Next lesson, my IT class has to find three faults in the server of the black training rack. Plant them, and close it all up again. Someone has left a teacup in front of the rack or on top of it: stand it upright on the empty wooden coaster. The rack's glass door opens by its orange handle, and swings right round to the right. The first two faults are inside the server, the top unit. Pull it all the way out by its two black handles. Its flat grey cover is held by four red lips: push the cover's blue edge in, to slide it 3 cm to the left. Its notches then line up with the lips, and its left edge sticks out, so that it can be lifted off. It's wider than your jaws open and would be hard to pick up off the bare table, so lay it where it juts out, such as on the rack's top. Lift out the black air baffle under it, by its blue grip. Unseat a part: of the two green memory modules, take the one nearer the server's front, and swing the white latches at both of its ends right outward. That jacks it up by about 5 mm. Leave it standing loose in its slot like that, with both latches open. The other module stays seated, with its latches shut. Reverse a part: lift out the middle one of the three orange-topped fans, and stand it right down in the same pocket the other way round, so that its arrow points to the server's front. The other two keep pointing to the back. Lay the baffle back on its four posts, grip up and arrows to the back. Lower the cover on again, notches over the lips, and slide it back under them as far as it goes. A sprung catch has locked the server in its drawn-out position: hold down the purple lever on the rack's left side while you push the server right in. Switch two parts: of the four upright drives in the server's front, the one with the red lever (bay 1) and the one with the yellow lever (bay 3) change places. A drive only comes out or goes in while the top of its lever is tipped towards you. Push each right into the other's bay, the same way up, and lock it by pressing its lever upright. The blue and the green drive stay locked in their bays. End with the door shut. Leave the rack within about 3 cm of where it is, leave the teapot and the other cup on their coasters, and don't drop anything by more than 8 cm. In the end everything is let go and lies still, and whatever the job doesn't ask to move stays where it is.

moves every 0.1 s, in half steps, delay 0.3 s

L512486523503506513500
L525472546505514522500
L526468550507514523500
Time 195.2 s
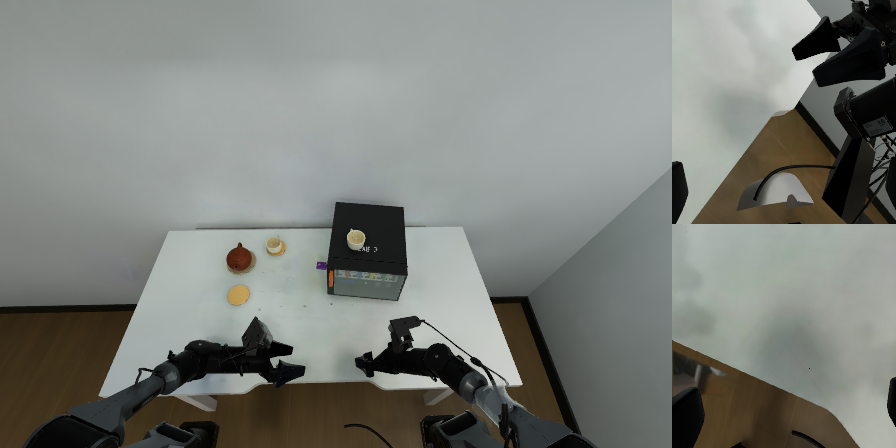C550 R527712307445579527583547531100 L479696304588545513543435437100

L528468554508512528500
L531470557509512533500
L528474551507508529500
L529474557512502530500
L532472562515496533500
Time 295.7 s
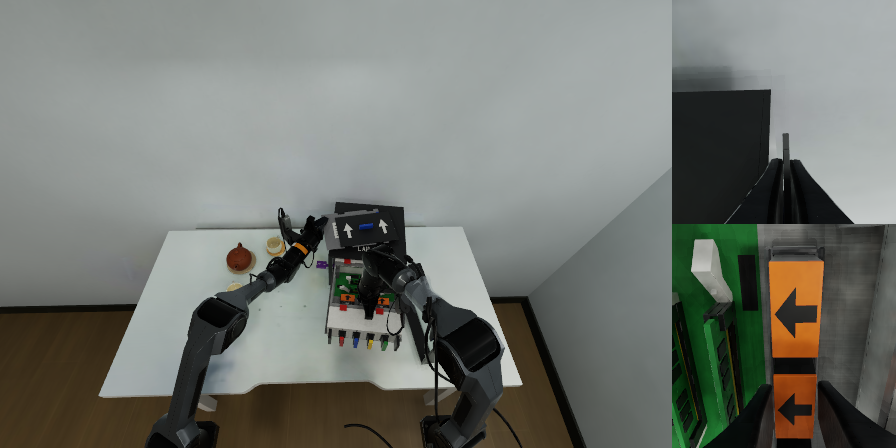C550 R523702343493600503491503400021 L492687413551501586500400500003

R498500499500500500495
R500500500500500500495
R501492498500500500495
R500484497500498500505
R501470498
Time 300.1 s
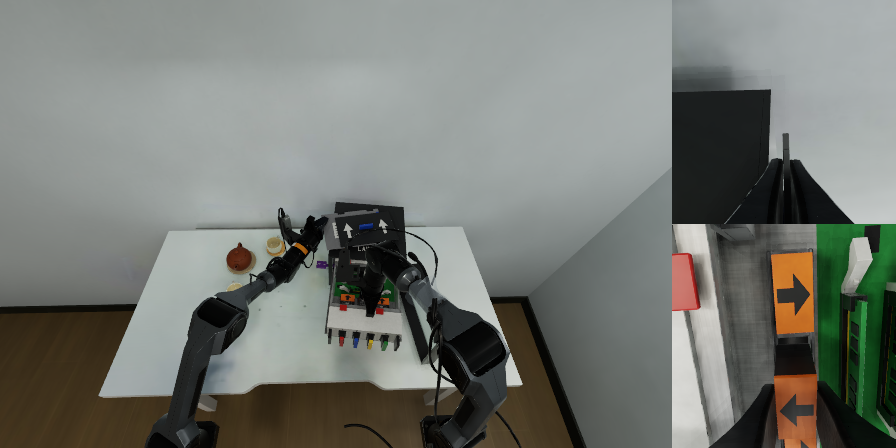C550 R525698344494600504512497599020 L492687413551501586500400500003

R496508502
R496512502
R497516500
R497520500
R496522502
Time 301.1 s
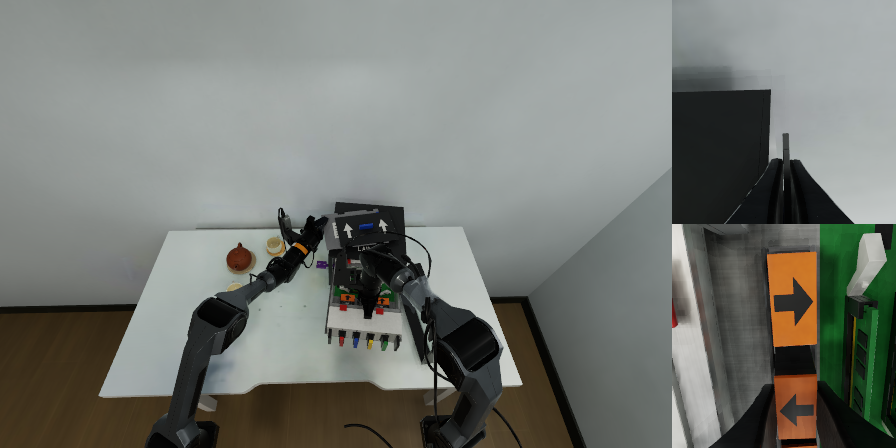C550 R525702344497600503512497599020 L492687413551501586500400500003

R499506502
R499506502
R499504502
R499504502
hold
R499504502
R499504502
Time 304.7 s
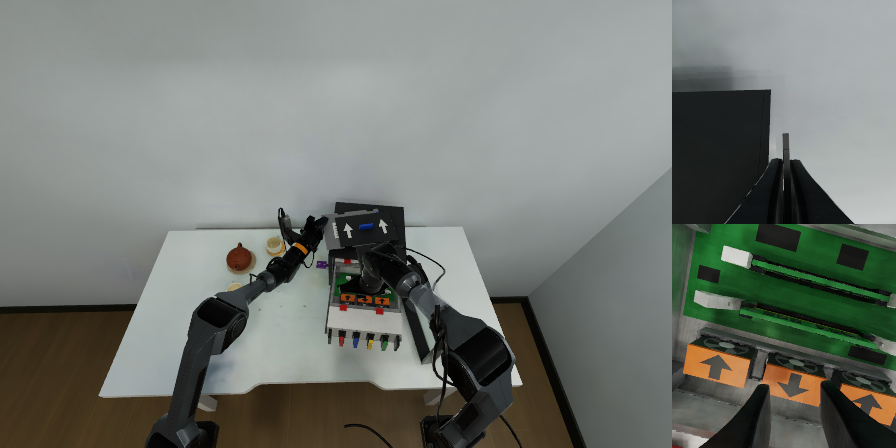C550 R524693344497598518599501513026 L492687413551501586500400500003

R504482495
R503480497
R503480497
R503480497
R503480497
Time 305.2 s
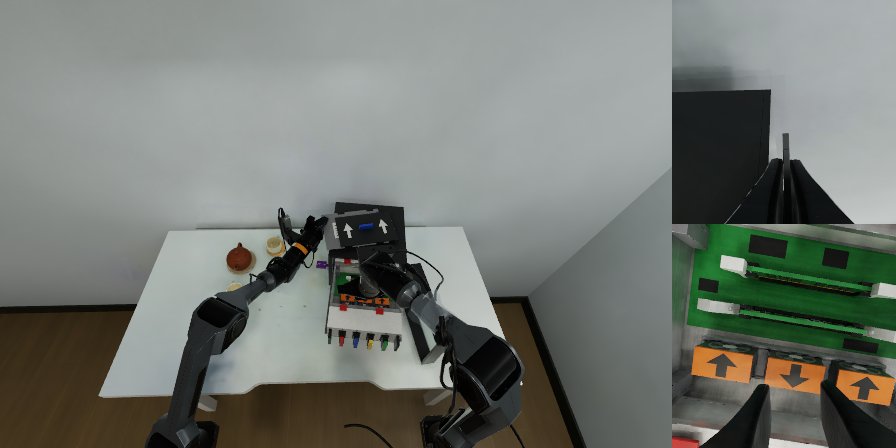C550 R524692343499597524600499510026 L492687413551501586500400500003

R503480497
R503480497
R503484497
R503488497
R503494497
R504496498
R504496498
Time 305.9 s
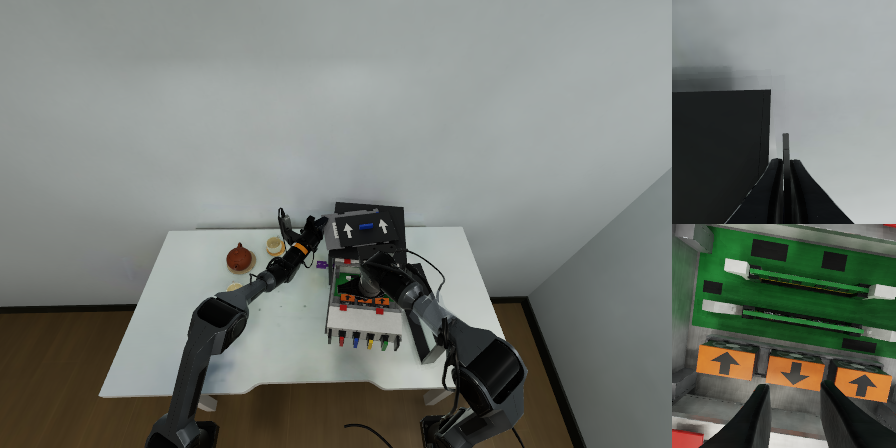C550 R524690343498597525600500509026 L492687413551501586500400500003

R503496497
R503496497
R504496498
R504496498
R504496498
R504496498
R503496497
R503496500
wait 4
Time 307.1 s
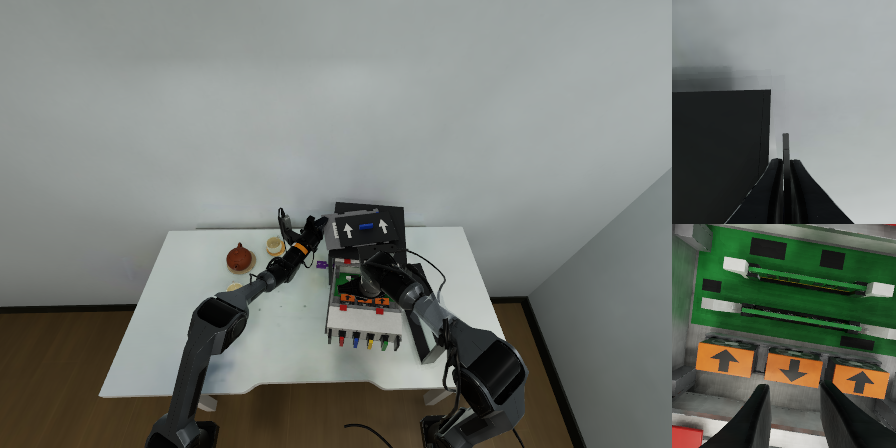C550 R524690343498597525600500509026 L492687413551501586500400500003

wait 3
R504488527506498502509
R507476555512498502509
R507470573516496503505
R508472582517496501510
R509474584517496501510
R507474586517496501505
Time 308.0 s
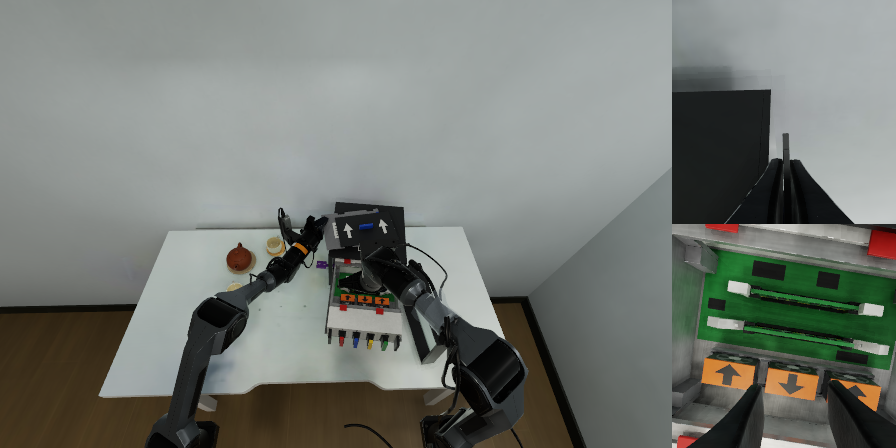C550 R524685349496595530600501509034 L492687413551501586500400500003

R508472589520494501510
R508472589520494501510
R506472588520494501506
R506472588520494501511
R507474583517494501510
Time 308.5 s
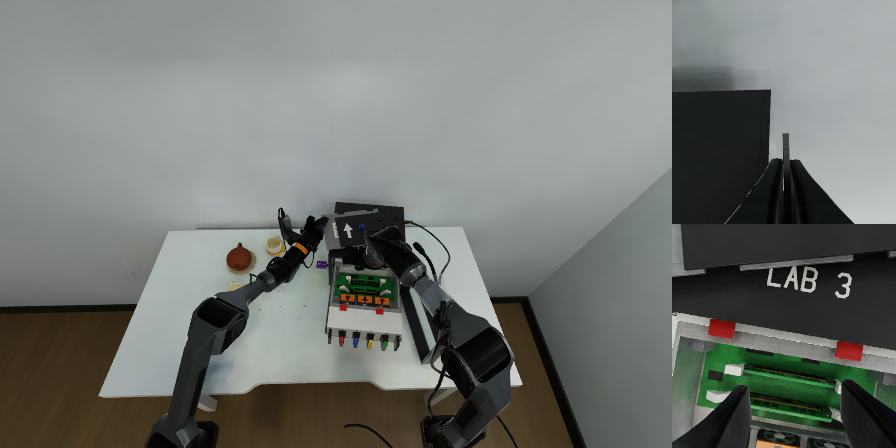C550 R527679366495591540599501511052 L492687413551501586500400500003

R505476573516496503505
R503482562514496501500
R498492540509496502500
R496494533506496502507
R495494532506496502507
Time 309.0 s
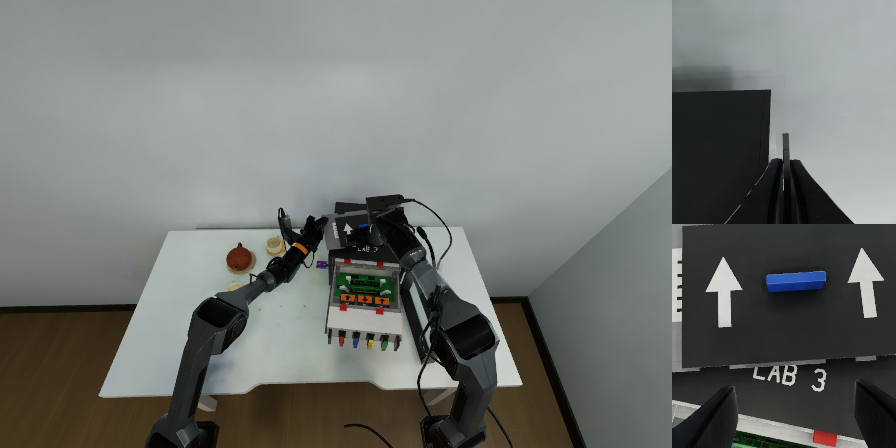C550 R529673381494586550599500513063 L492687413551501586500400500003

R498494532506498502500
R499496527506498502500
R499500523
R498500522
R497498523504496501500
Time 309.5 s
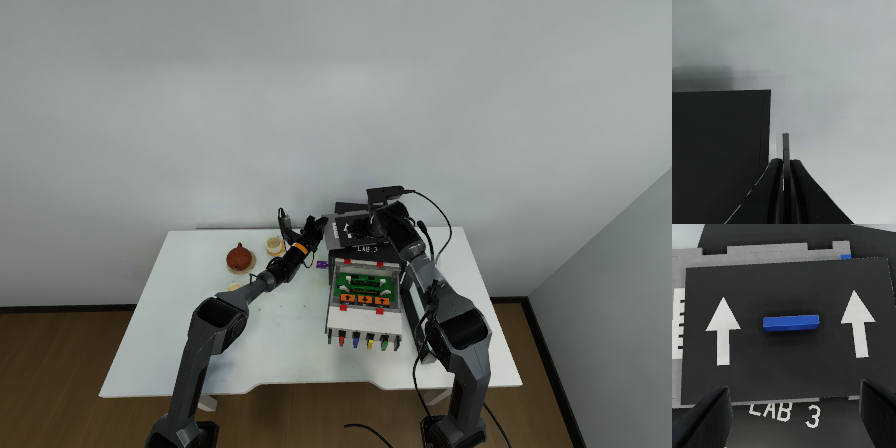C550 R529671386493584554599500514069 L492687413551501586500400500003

R498498522
R499502514
R498506509
R497508503
R497508503
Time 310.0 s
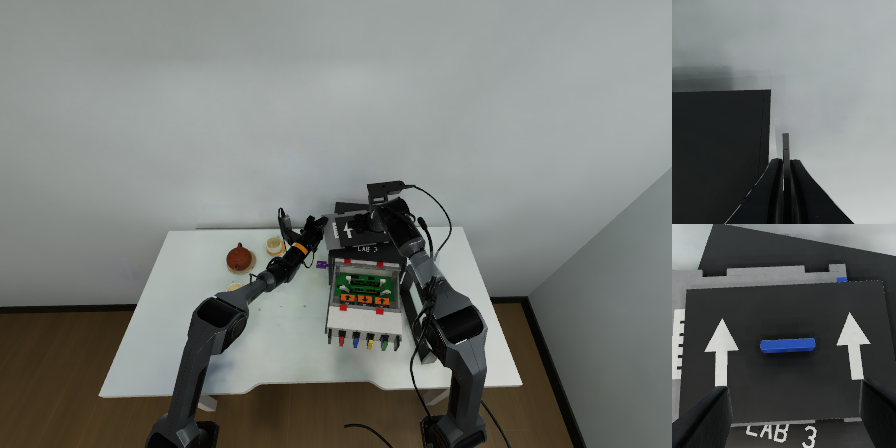C550 R529669390492582556599499514069 L492687413551501586500400500003

R497508503
R497508503
R497508503
R497508503
R497506503
R499504502
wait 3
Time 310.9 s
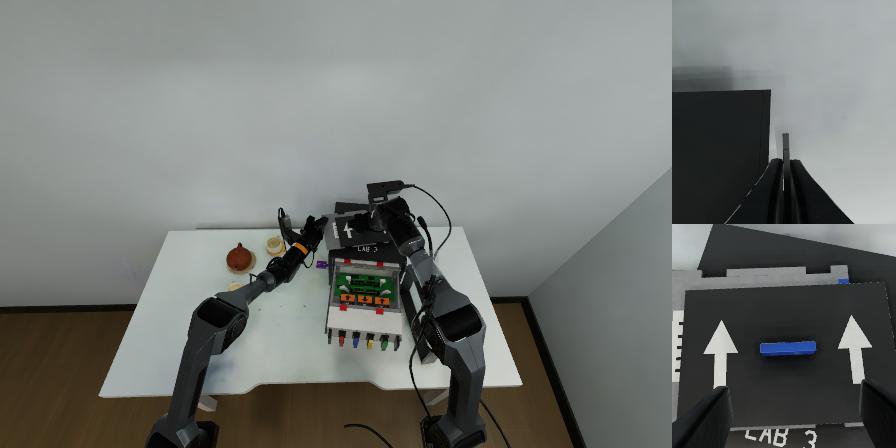C550 R529670390492583555599500515069 L492687413551501586500400500003

R496520517
R493538531
R492538532
R492536532
R493526528
R493520528506500502500
R494516523506500502500
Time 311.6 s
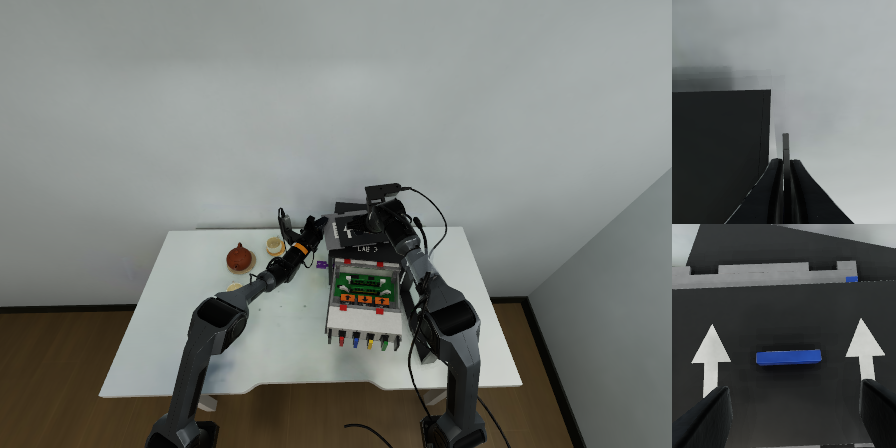C550 R528677394492584554599499515069 L492687413551501586500400500003

R494512521
R495508516
R496510515
R496508515
R496508517
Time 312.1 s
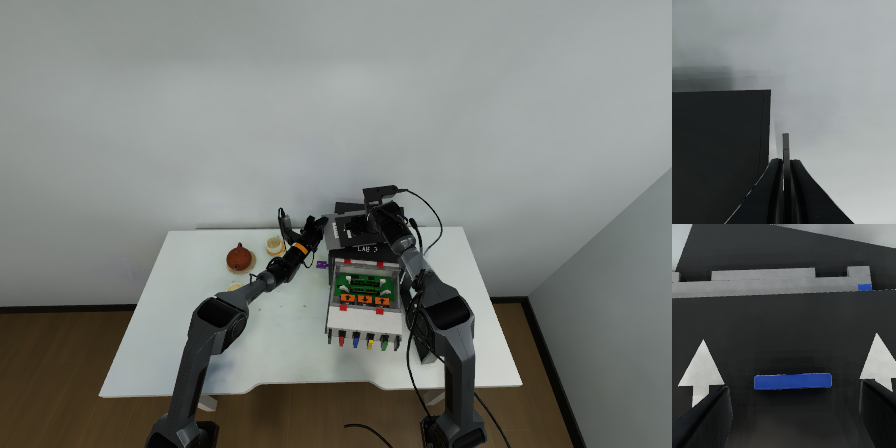C550 R527682397492583555599500515069 L492687413551501586500400501003

R497506516
R497502513
R498498509
R496494507
R498494506
